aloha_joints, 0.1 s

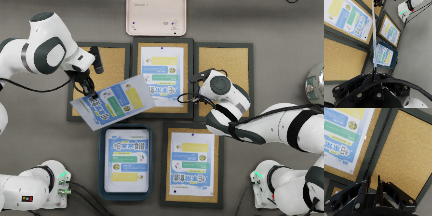R joints 18 13 21 -140 -10 152 28, 365 -199 75, 0 1 -100, 36 -93 0, 27. L joints -6 0 -17 -120 -24 93 53, 348 257 288, -53 -23 -82, -76 -29 58, 2. Camera 209 -1 1267, 9 0 -100, 0 -100 0
[-0.097, 0.000, -0.295, -2.094, -0.425, 1.628, 0.933, 0.02, 0.321, 0.222, 0.372, -2.440, -0.178, 2.651, 0.488, 0.30]

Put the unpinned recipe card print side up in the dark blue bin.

[-0.112, 0.021, -0.308, -2.060, -0.375, 1.586, 0.954, 0.00, 0.293, 0.131, 0.377, -2.514, -0.112, 2.645, 0.491, 0.29]
